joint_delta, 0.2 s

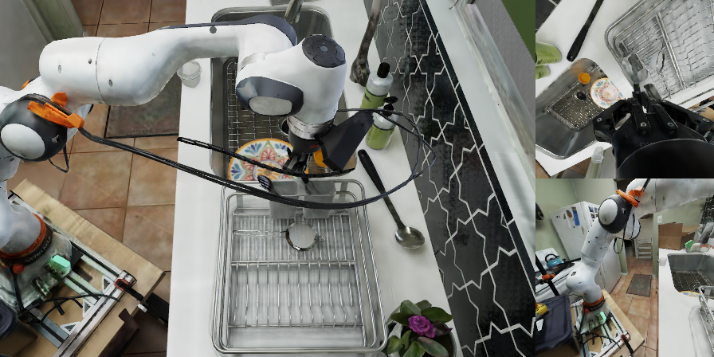R joints -31 36 -34 -60 21 89 -150, 551 441 182, -4 -1 -100, -1 -100 1, 17. Camera 752 -11 965, -27 43 -86, 84 54 0

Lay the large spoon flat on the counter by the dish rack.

R558431482455454508529483
